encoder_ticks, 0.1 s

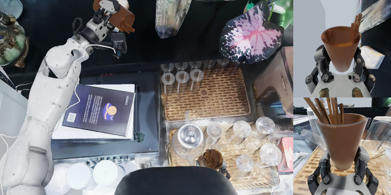R joints -136 -87 83 -118 -95 0 -25, 285 -167 103, 99 15 -1, 15 -99 0, 76. L joints 14 -65 -36 -50 120 -4 24, 735 111 384, 74 -67 0, 0 0 -100, 72. Camera 149 -6 1067, 37 5 -93, -5 -100 -7
498,1063,2992,702,969,2048,1761,76,2208,1308,1643,1477,3418,2005,2323,72

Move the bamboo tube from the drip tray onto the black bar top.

487,1065,2992,685,968,2048,1767,35,2208,1308,1643,1477,3418,2005,2323,31
